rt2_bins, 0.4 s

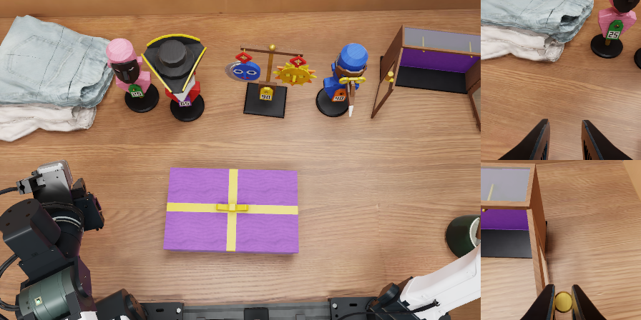R 422 -564 175, 74 -10 -66, -13 -99 0, 12. L 234 321 205, 81 15 -57, 19 -98 1, 22. Camera 34 33 899, 33 -1 -94, -2 -100 0

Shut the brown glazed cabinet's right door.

0 125 148 129 126 126 124 234 128 128 128 128 128 128 194
